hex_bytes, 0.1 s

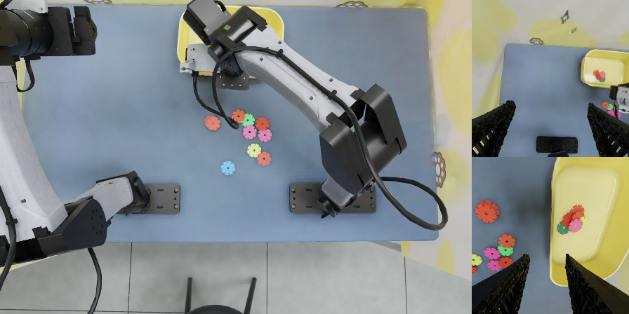R -15 748 279, -2 99 16, 6 -16 99, 49. L -287 544 273, 1 88 47, 100 -2 0, 94. Camera 847, -1 99 12, 100 1 0

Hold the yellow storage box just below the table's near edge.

8087FF8457F98078027DA800800800800800800000
